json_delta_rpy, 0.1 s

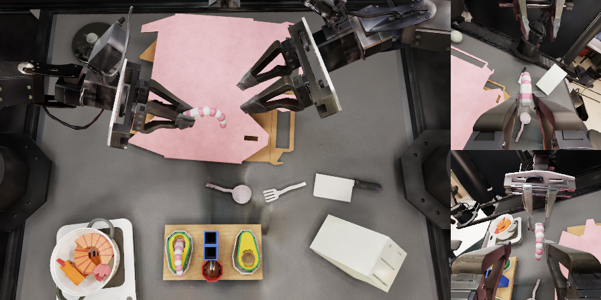R 74 -34 281, -25 90 -37, 91 9 -40, 36. L 67 55 220, -12 -94 -32, -90 -4 44, 14. Camera -107 -8 698, 24 1 -97, -1 -100 -1

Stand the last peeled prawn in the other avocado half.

{"right": {"position": {"x": 2.7, "y": 2.1, "z": -8.0}, "rotation": {"roll": 0.0, "pitch": 0.4, "yaw": -0.7}, "grip": 0.70}, "left": {"grip": 0.00}}
